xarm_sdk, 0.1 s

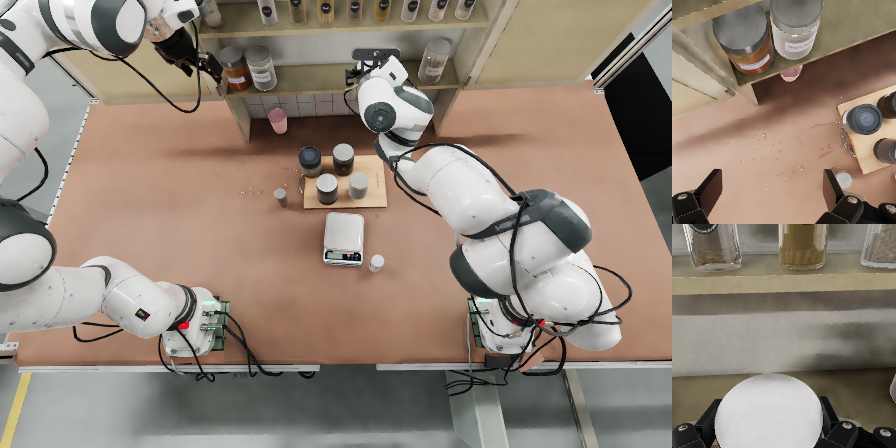R 674 -78 394, 91 -1 -40, -1 -100 0, 78. L 557 375 475, 24 -9 -97, -34 -94 0, 84. Camera -92 24 1048, 36 1 -93, -1 -100 -1
right.set_servo_cartesian([673.8, -78.2, 394.3, 179.4, -66.2, -0.2])
right.set_gripper_position(781)
left.set_servo_cartesian([557.0, 374.9, 475.2, -179.9, -15.0, -20.0])
left.set_gripper_position(846)

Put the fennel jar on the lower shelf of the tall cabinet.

right.set_servo_cartesian([684.0, -76.0, 395.1, 179.3, -66.4, -0.2])
right.set_gripper_position(546)
left.set_servo_cartesian([557.1, 374.9, 475.1, -179.9, -14.9, -20.0])
left.set_gripper_position(850)
